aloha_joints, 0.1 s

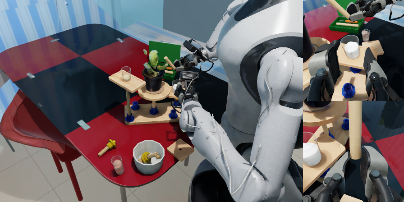R joints -20 22 -39 -126 -41 7 -39, 261 -320 175, 86 43 -28, 46 -88 6, 15. L joints 67 -55 -24 -114 72 -17 4, 225 -122 209, 12 -99 -7, -99 -12 -11, 34. Camera 308 780 851, 5 -77 -63, -100 -7 0
[1.173, -0.958, -0.422, -1.986, 1.263, -0.289, 0.065, 0.28, -0.347, 0.388, -0.682, -2.201, -0.708, 0.122, -0.688, 0.12]

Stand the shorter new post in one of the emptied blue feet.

[1.152, -0.968, -0.438, -2.004, 1.260, -0.324, 0.142, 0.28, -0.338, 0.276, -0.770, -2.147, -0.875, 0.219, -0.909, 0.00]
